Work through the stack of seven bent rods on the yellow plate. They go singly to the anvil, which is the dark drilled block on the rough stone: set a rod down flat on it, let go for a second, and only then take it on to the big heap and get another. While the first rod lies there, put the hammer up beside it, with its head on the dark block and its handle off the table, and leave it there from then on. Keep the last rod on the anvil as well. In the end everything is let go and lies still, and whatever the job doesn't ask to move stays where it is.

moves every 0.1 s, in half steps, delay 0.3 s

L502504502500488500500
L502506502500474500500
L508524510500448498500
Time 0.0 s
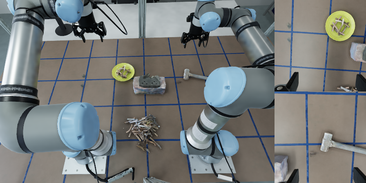C560 R578673426507600496600493503087 L436635399497600504600503503088

L514540518500424498500
L520562530500402498491
L526580538502388498491
L533596544502380498480
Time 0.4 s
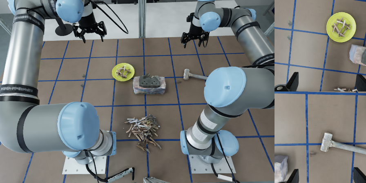C560 R578673426507600496600493503087 L437637400497600504598502522088

L537606548502376498480
L539616551500374498476
L541622553500374496477
L543628555500374496476
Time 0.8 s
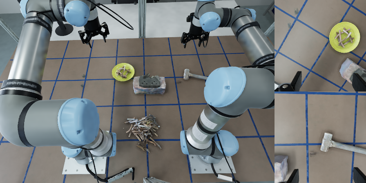C560 R578673426507600496600493503087 L441648405497600503576501565074

L545632555502374496477
L547636557502374498479
L547640557502374498480
L549644559500374498484
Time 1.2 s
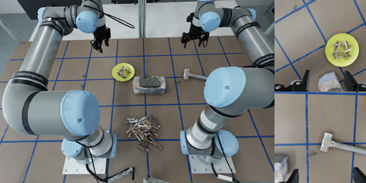C560 R578673426507600496600493503087 L445662412497600501533500594051

L549648559500374496486
L549652559500372496494
L549656559502372496495
L549660559502372496500
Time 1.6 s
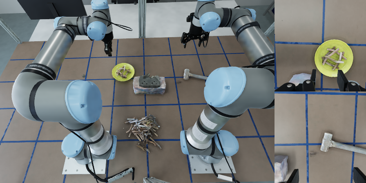C560 R578673426507600496600493503087 L450677418497600500488499599036

L549666559502372496500
L547672557500378498500
L545676555500384498500
L535656544500414498500
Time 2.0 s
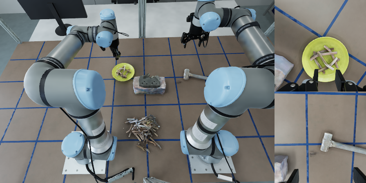C560 R578673426507600496600493503087 L457698427499600500433499575031

L526634532500444498500
L516592520500468498500
L510558510500484500500
L506532506500494500500
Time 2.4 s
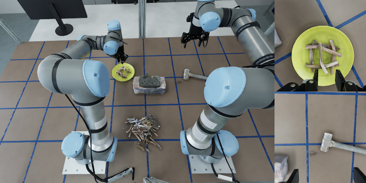C560 R578673426507600496600493503087 L461715432500600500411500545031

L504518502
L502510500
L500506500
hold
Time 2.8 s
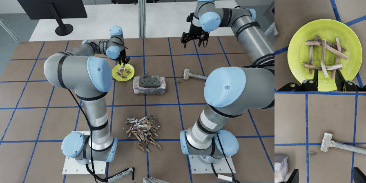C560 R578673426507600496600493503087 L462722433500600500408500540031

hold
hold
hold
hold
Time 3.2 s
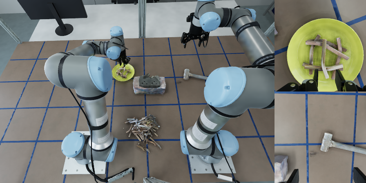C560 R578673426507600496600493503087 L462723433500600500408500540031

L502520496
L502542492
L504568490
L504586488
L504582490
L502574492
L502552496
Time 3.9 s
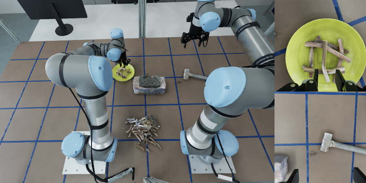C560 R578673426507600496600493503087 L462730432500600500408500540031

L500532498
L500518498
L500508500
L500504500500502500470
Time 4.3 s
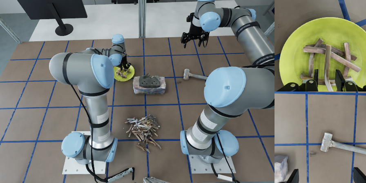C560 R578673426507600496600493503087 L462736432500600500408500540031

L500502500500502500470
L500502500500502500470
hold
L500500500500500500485
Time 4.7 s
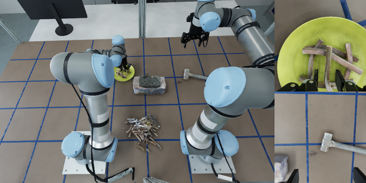C560 R578673426507600496600493503087 L462737432500600500408500540023

L500500500500500500493
L500500500500500500493
L500500500500500500493
R504506498500488500500 L502478498
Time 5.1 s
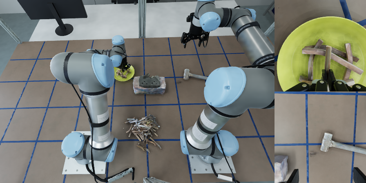C560 R578673426507600496600493505087 L462737431500600500409500541007

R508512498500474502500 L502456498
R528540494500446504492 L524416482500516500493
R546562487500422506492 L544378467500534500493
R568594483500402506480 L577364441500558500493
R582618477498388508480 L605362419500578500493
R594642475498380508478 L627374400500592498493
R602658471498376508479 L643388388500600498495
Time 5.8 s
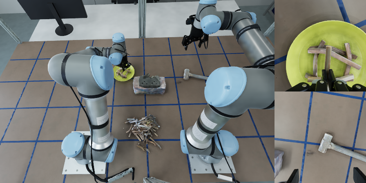C560 R582679426506600497596495527080 L466728429500600499412500548007

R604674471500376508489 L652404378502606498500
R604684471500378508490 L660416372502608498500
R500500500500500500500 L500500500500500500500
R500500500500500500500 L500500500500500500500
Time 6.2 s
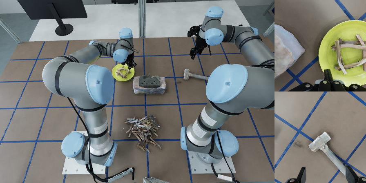C560 R593696423503600499571498570059 L481714417500600499437501578000

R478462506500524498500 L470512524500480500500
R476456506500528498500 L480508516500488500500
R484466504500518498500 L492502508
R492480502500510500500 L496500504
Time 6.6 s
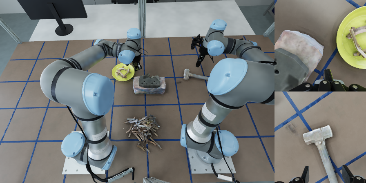C560 R598705422502600499557499582057 L487711413500600499447501585000

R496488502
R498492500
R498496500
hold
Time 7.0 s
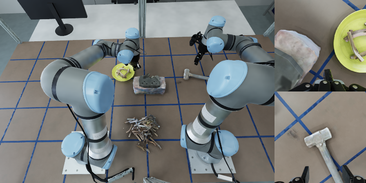C560 R597702422503600499562499579057 L486711413500600499446501584000

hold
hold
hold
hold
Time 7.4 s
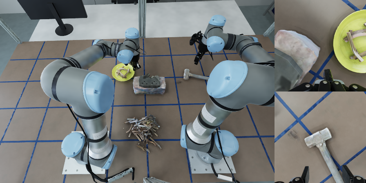C560 R597701422502600499562499578057 L486711413500600499446500584000

L494496506500490500514
L486494514500480500500
L462520536500462500525
L441546557500448500525
L425574573500440500518
L417594581500436500516
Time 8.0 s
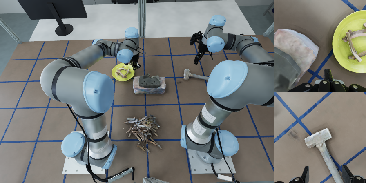C560 R597701422502600499562499579057 L484711415500600500440500580014

L425588573500446500506
L437580561500456500505
L457556541500472500500
L474536524500482500500
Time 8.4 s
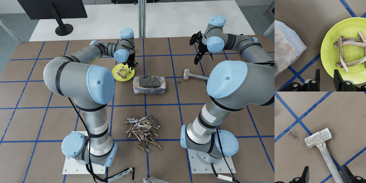C560 R596701422502600499562499579057 L476719423500600500424500565030

L486520512500490500500
L494510506
L496504502
hold
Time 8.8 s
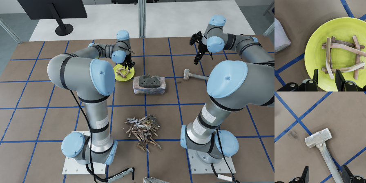C560 R596701422502600499562499579057 L471726428500600500417500555031

hold
hold
hold
hold
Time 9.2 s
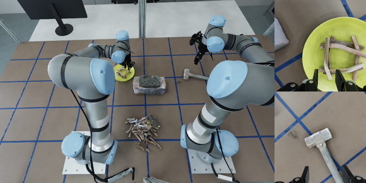C560 R597702422502600499562499578057 L471726429500600500416500554031

L498518494
L494534488
L492552486500502500500
L492564486
L494562488
L496556492
L498542494
L498528496
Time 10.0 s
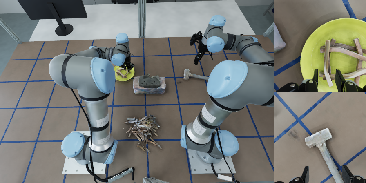C560 R597701422502600499562499578057 L470733427500600500416500555031

L498516498
L500510498
L500506498500502500470
L500504498500502500470
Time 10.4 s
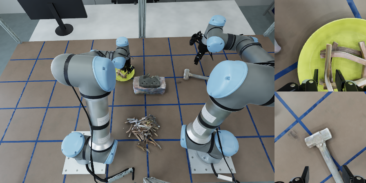C560 R597701422502600499562499578057 L470737427500600500416500555031

L500502500500500500470
hold
L500498500500500500485
L500498500500500500493
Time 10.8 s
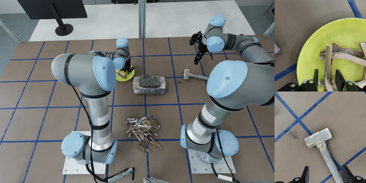C560 R597701422502600499562499578057 L469738426500600500417500555012

L500498500500500500493
R508508498500486500500 L502472500500500500493
R516518496500474500500 L502448498
R540560489500450502500 L522400484500516500493
R562600481500432504500 L542358469500532500493
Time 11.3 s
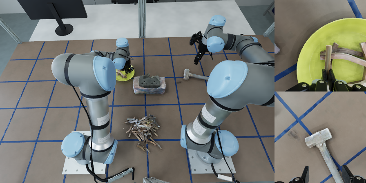C560 R597701422502600499562499579057 L469738426500600500417500555008

R568638479500428504500 L577344441500558500493
R568664479500430504500 L607340417500578500493
R550654483500450502500 L635358392502594500493
R534636488500468502500 L652376376502606500493
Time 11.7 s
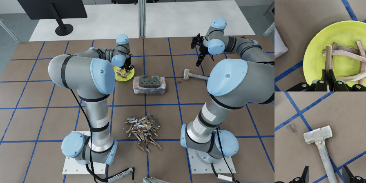C560 R602709421502600500544499590057 L472726424500600499421500561008

R520594492500482502500 L664402366502614500493
R510560494500492500500 L672422358502618500493
R504534496 L676450356500618500493
R502518496 L678472356500620500493
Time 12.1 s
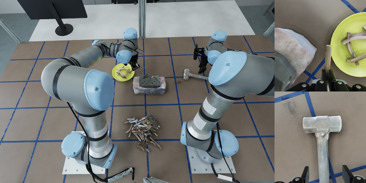C560 R608727419501600500524500597057 L491709409500600500456500590008

R500510496 L646502380500596500493
R500506498 L617524404500572500493
L575526437500544500493
L546524463502524500493
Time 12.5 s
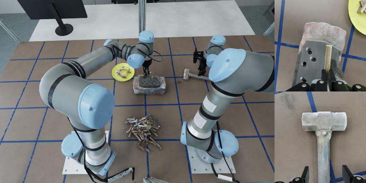C560 R608730419501600501523499597057 L510705394500600499498501600008

L524516480500512500493
L512508490500506500493
L506504496
L502502498
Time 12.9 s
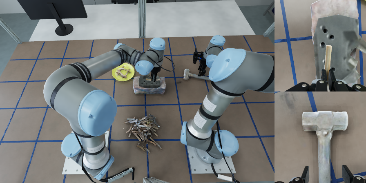C560 R608731419501600500523499597057 L518707387500600500516500599008

hold
hold
hold
hold
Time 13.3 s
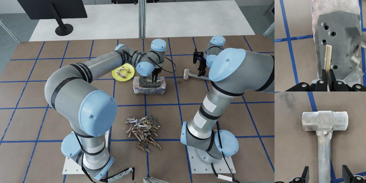C560 R608731419501600500523500597057 L519708386500600499517501599008

L500518500
L500538500
L500550500
L500554500
L500542500
L500530500
L500518500
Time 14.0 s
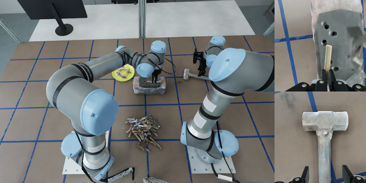C560 R608731419501600500523500597057 L519713386500600499517500599008

L500510500
L500504500502498500523
L500502500502498500523
L500502500500498500523
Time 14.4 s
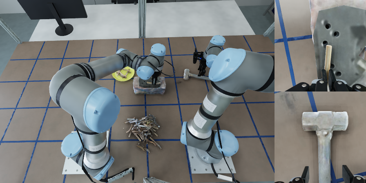C560 R608731419501600500523500597057 L519716386500600499517500599008

L500500500500500500523
L500500500500500500511
hold
hold
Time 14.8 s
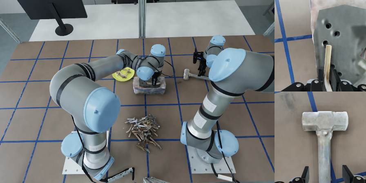C560 R608731419501600500523500597057 L519716386500600500516500599031

R502520500500500502488 L498476500
R502540500500500502488 L498452500
R502554500500500502488 L462424501
R502564498 L426400501
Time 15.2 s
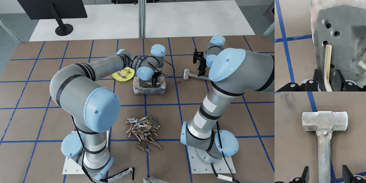C560 R608731419501600500523499597057 L519716386500600500516500599030

R502564498 L376400502
R502562498 L338404500
R500548498498500500484 L308420497
R500534498498500500484 L292430495
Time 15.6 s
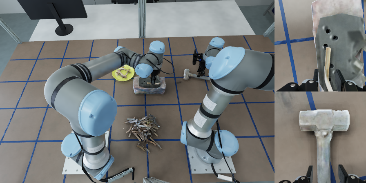C560 R608736419500600501523499597045 L514707386500600500517500599030

R500520496498500500484 L288442495
R500512496 L286450493
R500508496 L318460494
R500506496 L348470494
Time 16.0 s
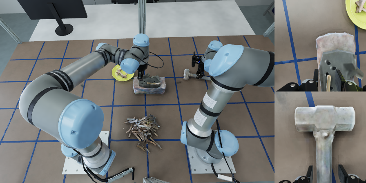C560 R609741419500600501523499597032 L491697386500600500517500599030

R500504498500500500470 L398480495
R500502498500500500470 L436488497
R500500500500500500470 L466494496
L482496498
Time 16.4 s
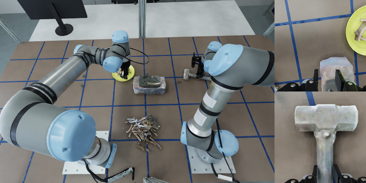C560 R609742419500600500523500597029 L469693386500600500517500599030

R500498500500500500474 L492498498
R500498500500500500474 L496498498
R500498500500500500474
hold
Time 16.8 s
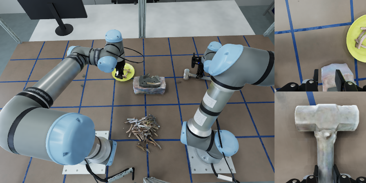C560 R609743419500600500523500597026 L466692386500600500517500599030

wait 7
R500482500
R500466500
R488430498
R478396500502496500490
R444376493502494500490
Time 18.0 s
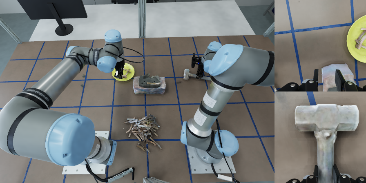C560 R608742418500600499523501597026 L465692385500600500516500599030

R416366485502490500490
R384370478502486500490
R362380472502484500490
R344394468502484500490
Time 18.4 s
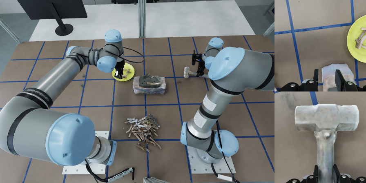C560 R603729417500600499521501598026 L465692385500600500516500599030

R334406466502484502490
R326418464502482502490
R319428462502482502490
R315438460502482502490
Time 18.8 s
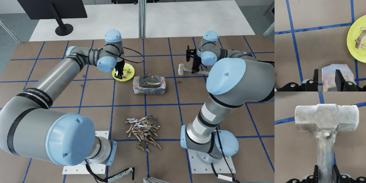C560 R587718414500600499515501599026 L465692386500600500516500599030

R313444460502482502490
R311454460502482502490
R309460461502482502490
R307470459502482502490
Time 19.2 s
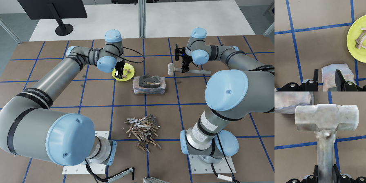C560 R566710409499600499508501600026 L465692386500600500516500599030

R305478459502482502490
R317492460502484502490
R329504462502484502490
R366516472502488502490
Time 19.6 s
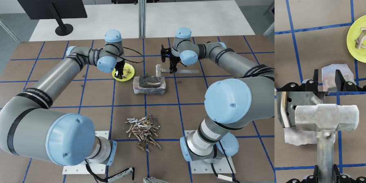C560 R543706404499600499500501600026 L465692386500600500517500599030

R398526479502492502490
R434522489
R462516497
R478506500
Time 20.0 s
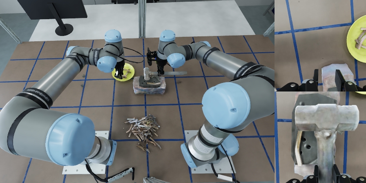C560 R525707400498600499494500600026 L465692386500600500517500599030

R488502502
R494498504
R496496504
R496496504
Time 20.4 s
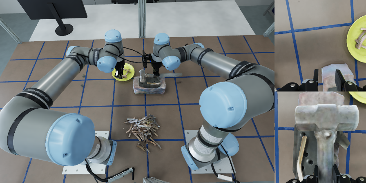C560 R520709398498600499493500600026 L465692386500600500517500599030

R498496504
hold
hold
hold
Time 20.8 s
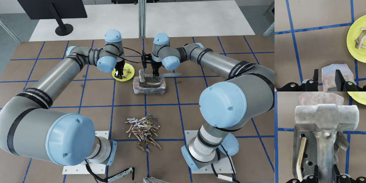C560 R520709399498600500493500600026 L465692386500600500517500599030

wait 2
R502504498
R502506498
R502508498
R500510498
R500510498
R500510498
R500510498
R500510498
